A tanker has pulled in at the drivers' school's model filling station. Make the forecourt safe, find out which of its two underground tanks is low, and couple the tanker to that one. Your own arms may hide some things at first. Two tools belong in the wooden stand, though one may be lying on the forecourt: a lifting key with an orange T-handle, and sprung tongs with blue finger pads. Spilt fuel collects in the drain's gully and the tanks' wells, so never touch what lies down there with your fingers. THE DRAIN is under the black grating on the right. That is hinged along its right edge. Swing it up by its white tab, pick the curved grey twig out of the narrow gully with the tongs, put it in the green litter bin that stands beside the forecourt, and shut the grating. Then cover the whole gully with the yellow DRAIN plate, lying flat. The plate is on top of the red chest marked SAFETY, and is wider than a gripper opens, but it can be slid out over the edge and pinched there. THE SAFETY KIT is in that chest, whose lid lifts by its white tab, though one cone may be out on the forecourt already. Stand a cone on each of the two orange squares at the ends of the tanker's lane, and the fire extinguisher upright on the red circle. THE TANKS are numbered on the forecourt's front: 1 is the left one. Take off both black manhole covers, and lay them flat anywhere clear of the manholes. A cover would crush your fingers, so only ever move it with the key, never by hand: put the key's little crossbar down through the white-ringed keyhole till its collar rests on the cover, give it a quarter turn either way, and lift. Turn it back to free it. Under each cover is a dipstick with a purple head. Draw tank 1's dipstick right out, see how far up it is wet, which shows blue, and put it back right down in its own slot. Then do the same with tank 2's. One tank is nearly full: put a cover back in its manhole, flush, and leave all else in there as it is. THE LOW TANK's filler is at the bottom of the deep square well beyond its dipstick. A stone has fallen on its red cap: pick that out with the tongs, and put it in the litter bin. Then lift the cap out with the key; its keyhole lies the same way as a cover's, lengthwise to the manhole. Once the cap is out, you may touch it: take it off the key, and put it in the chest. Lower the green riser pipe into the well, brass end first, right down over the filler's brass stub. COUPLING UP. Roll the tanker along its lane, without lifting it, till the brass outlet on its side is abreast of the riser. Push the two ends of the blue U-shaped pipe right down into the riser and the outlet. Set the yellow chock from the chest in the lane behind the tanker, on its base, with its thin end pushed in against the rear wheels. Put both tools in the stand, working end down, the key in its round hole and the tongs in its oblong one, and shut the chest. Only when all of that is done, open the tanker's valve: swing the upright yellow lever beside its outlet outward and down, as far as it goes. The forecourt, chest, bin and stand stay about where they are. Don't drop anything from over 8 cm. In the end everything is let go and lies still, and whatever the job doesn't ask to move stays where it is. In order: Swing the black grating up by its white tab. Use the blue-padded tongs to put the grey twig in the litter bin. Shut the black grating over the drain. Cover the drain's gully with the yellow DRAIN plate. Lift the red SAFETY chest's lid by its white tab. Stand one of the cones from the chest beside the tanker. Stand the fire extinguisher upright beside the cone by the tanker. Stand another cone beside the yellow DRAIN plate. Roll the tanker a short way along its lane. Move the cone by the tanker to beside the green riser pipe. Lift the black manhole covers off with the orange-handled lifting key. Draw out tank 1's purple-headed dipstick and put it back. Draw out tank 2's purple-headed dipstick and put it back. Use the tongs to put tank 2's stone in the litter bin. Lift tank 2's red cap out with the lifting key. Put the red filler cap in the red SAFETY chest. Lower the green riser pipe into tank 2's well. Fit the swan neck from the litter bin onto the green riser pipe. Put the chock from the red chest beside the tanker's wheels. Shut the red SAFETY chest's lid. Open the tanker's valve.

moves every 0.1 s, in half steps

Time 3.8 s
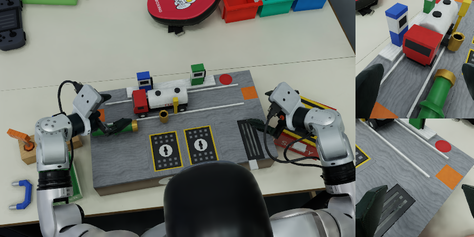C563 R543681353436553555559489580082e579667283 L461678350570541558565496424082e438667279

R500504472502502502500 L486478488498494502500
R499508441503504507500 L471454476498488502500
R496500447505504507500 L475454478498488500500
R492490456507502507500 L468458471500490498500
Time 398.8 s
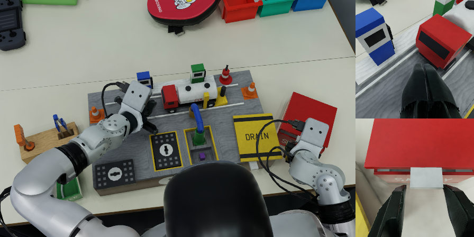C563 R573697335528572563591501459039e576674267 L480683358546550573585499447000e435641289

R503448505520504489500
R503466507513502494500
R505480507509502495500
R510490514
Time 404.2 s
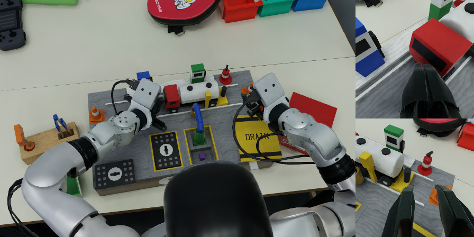C563 R535672359454544577580484557024e581660289 L485685360546550573585500447000e438643293

R471478516504460484500
R474480514502460484500
R474478514500460484500
R476482513496462483500
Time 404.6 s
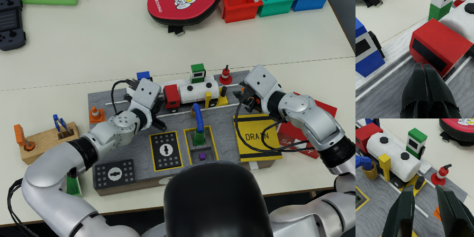C563 R530670360441550564564480574024e580654294 L485685360546550573585500447000e438643293

R478486511494462485500
R478486509492464485500
R479486507490464486500
R477488507490462486500
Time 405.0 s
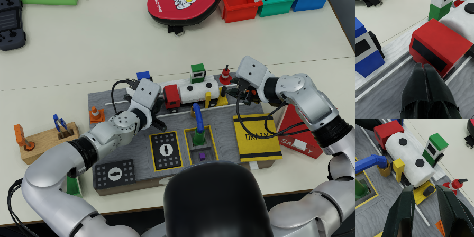C563 R525670360433559544542482589024e577649301 L485685360546550573585500447000e438643293

R475492504487462490500
R475490502487462490500
R478492499487466492500
R484490500491470493500
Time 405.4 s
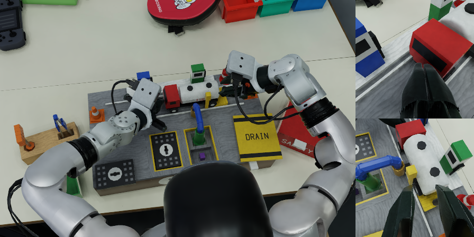C563 R520671359429568518518492598024e570645309 L485685360546550573585500447000e438643293

R486490498493474495500
R488488498496476497500
R488486496496476499500
R488486496496476499500
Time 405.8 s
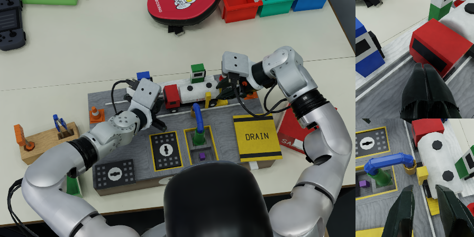C563 R518673357429570502503500600024e565645312 L485685360546550573585500447000e438643293

R490482499498482500500
R495482503502490500500
R497480506506496501500
R493476507508496503500
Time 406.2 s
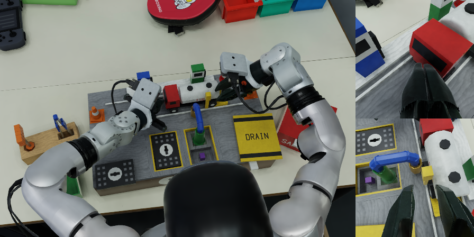C563 R518674356430571496498504600024e563644313 L485685360546550573585500447000e438643293

R493474507510498503500
R493474509510498503500
R495474509510498503500
R497480508506500503500
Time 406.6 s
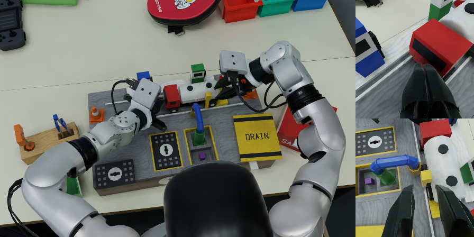C563 R517672356430571497497501600024e563644314 L485685360546550573585500447000e438643293

R497488504
R500494502
R500496502
hold
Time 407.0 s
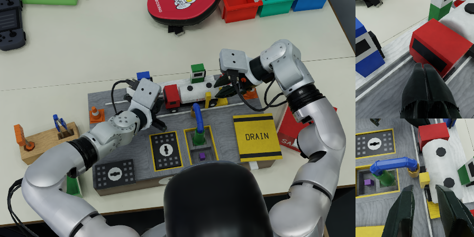C563 R517671357429571497497500600024e563643314 L485685360546550573585500447000e438643293

hold
hold
hold
L485494490
L473488480
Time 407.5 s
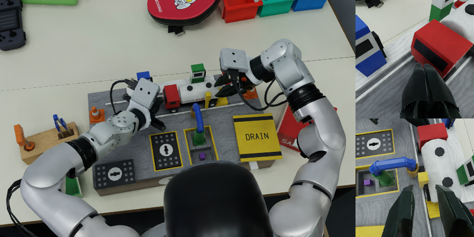C563 R517671357429570498497500600024e562643314 L485685360546550573585499447000e438643292

L469486465500504500500
L474490458500506500500
L483494453500508500500
L489502450500508502500
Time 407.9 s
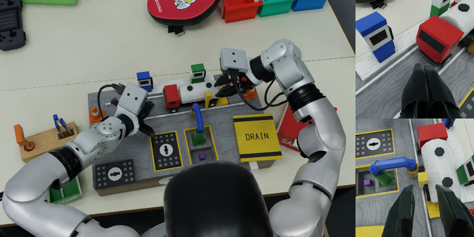C563 R517671357429570498497500600024e562643314 L479680354548548573584499446000e432640285

L497508451500508502500
L499508453500508502500
L499510455500508502500
L500510458498508502500
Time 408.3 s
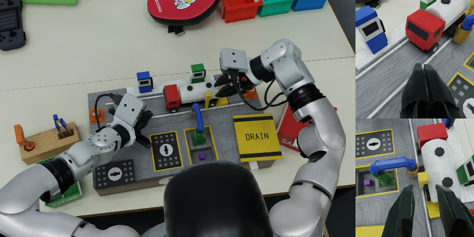C563 R517671357429570498497500600024e562643314 L479680347551547572582499442000e430638280

L502512458498508502500
L500512458498506502500
L502512458498506502500
L502512458498506502500
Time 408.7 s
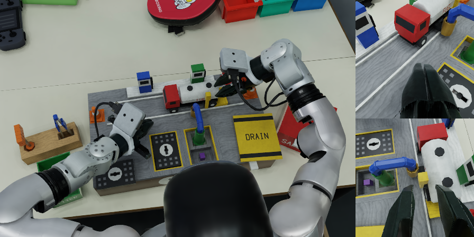C563 R517671357429570498497500600024e562643314 L480679341554546570579499439000e428637276

L504514456498508502500
L504514456498508502500
L504514458498506502500
L506514462498506502500
